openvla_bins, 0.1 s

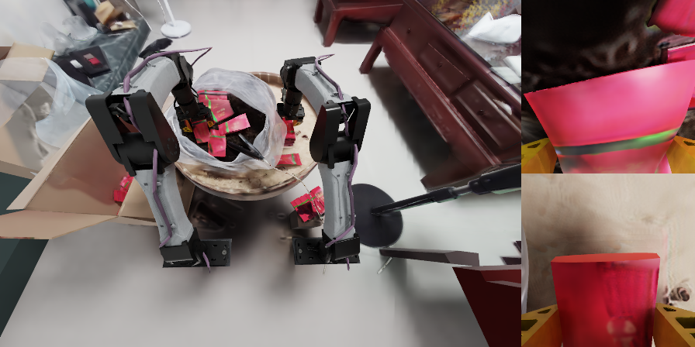R 115 -217 658, 0 33 94, 100 -4 1, 53. L -247 -191 613, -3 37 93, 94 -29 15, 69. Camera 990, 1 -41 -91

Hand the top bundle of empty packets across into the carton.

128 127 127 129 127 129 127 128 128 128 128 128 128 186
